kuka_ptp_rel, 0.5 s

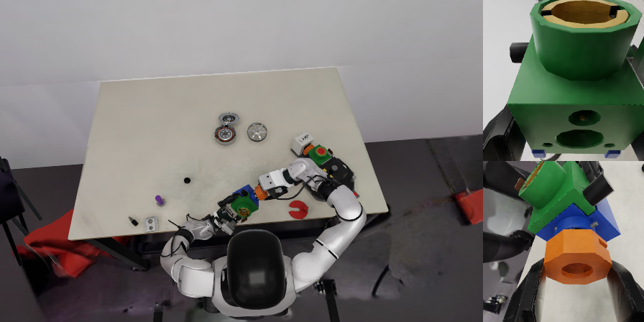R joints -99 -66 101 7 58 -8 64, 284 -62 164, -10 67 -74, 93 33 17, 50. L joints -30 34 -54 38 28 -67 40, 269 8 116, 42 -81 40, -44 -57 -69, 63. Camera -100 35 1049, 49 -3 -87, -5 -100 0

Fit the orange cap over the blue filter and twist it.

R: PTP_REL {A1 3.38, A2 -2.56, A3 -1.37, A4 -0.93, A5 -9.59, A6 -14.17, A7 -5.86}
R: GRIP(36.1)
L: GRIP(49.4)
